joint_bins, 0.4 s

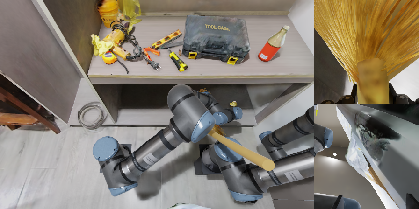R joints -164 -139 -132 -107 78 -17, -170 -362 -294, -46 84 29, -87 -35 -34, 88. L joints -149 -148 -79 -69 125 -1, 335 -240 -471, 30 61 -74, -83 -22 -51, 45. Camera -193 35 622, 50 1 -87, 1 -100 -1

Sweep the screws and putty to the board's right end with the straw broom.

128 128 128 128 128 128 255 129 130 124 131 128 129 15
